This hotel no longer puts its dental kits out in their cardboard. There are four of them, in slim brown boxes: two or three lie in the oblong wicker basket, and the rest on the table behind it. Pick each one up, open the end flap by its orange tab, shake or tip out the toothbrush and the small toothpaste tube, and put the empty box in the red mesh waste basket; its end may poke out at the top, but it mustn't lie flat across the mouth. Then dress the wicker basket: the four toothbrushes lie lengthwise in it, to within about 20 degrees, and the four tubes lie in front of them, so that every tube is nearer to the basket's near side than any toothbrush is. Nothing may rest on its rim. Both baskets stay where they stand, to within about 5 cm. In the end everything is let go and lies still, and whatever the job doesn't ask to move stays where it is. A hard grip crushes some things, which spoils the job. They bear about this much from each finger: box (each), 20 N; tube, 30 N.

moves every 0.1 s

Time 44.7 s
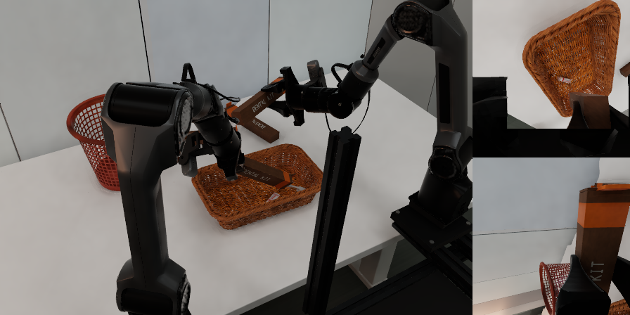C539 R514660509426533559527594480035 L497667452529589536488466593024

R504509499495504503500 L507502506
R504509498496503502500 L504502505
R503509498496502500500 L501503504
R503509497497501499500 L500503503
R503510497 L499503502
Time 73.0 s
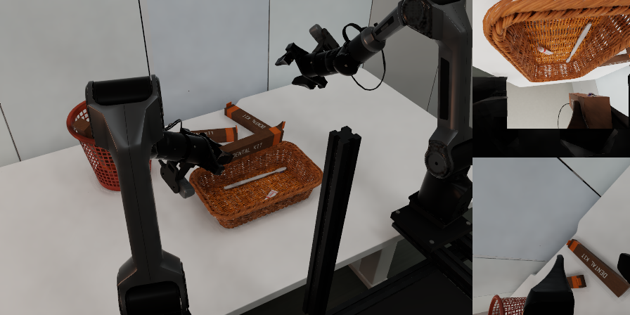C539 R529660540443553562565575495066 L490671464566555551444491582024

R492514499502495481500 L480507471513507510500
R493514498501496483500 L483505476511506508500
R492516498501495481500 L483507474511506510500
R491517499501494479500 L482508471511507512500
R489518499500491476500 L489511474507506515500
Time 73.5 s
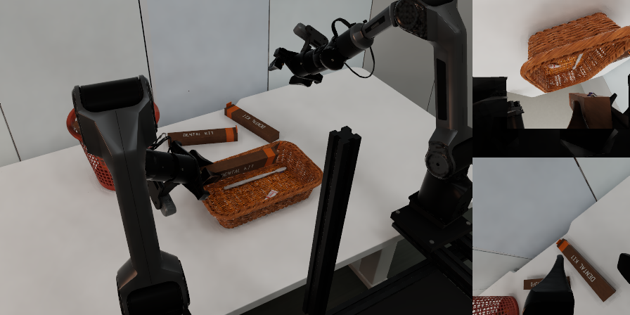C539 R526663541452563561582557505066 L484674452563557552456471585024

R488518498499490475500 L496512481501504518500
R488519497498489476500 L503509490495502519500
R488519497498488476500 L506506495492500520500
R487520496496487476500 L506500499491499517500
R487519496495486476500 L504494503493498516500
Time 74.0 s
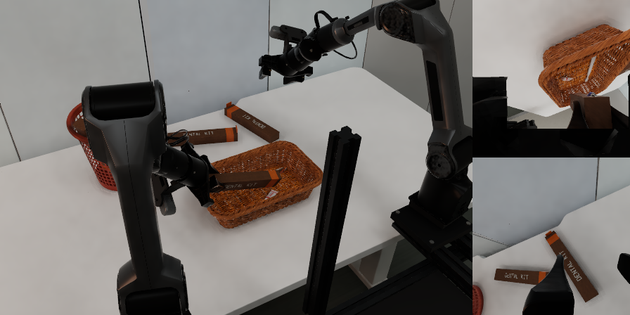C539 R520667542465576555594530519066 L486676447551574545468467589024

R487519495494485477500 L502490506494497514500
R487520494493485478500 L501490506494497514500
R487520494492484480500 L500489507495497513500
R487520493491482481500 L500489507496497513500
R486519493490481482500 L503488509496497513500
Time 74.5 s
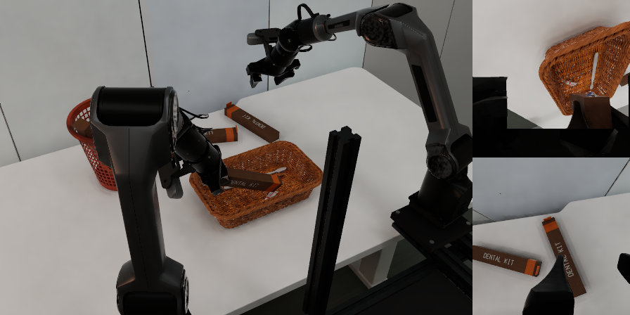C539 R515671543475587543592507538066 L489672448537585537473471592024

R486519492489480484500 L506488509496497512500
R486519492488479486500 L512489512497497509500
R487518491489480488500 L515493512498498506500
R491515491491484491500 L512497511499499503500
R494517492493489494500 L510500510
